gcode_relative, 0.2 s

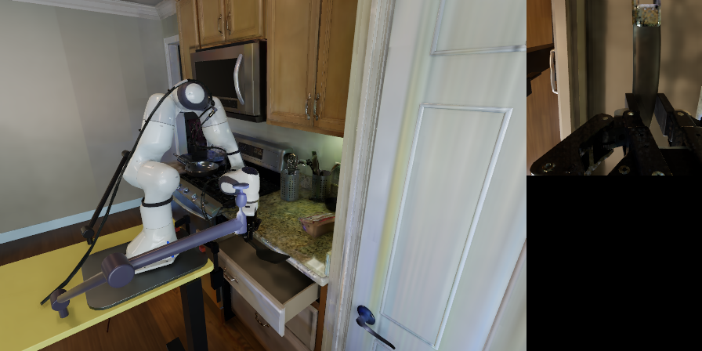R 363 -100 30, 0 6 -100, 100 5 1, 23. Camera -232 -983 725, 57 74 -34, 79 -61 0

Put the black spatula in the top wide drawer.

G91 G1 X-1.3 Y-0.6 Z-55.0 A-0.1 B0.3 C-0.2 S0.3
